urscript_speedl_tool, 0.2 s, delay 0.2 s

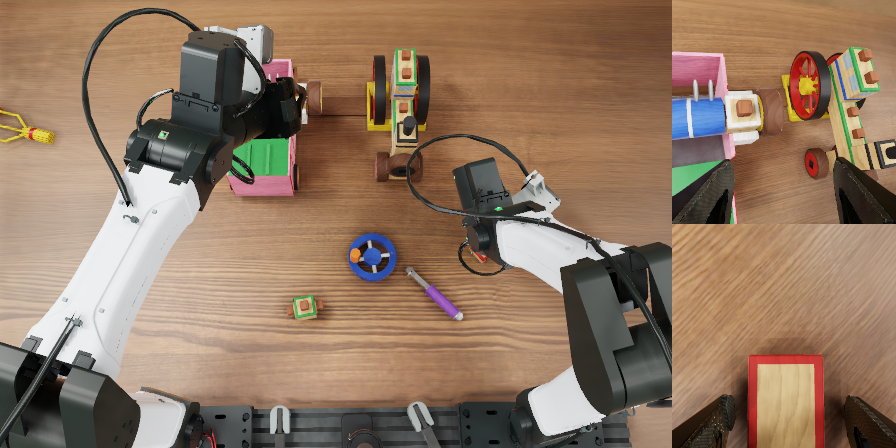R 275 890 288, 40 86 31, 63 -1 -77, 56. L -73 654 397, 38 66 65, 92 -37 -16, 50. Camera 905, -1 95 32, 100 1 0

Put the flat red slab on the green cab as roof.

speedl(in_tool([0.000, 0.008, 0.007, -0.03, -0.01, 0.01]), a=5) # right
rq_move(112) # right
speedl(in_tool([0.000, 0.000, 0.000, 0.00, 0.00, 0.00]), a=5) # left
rq_move(116) # left
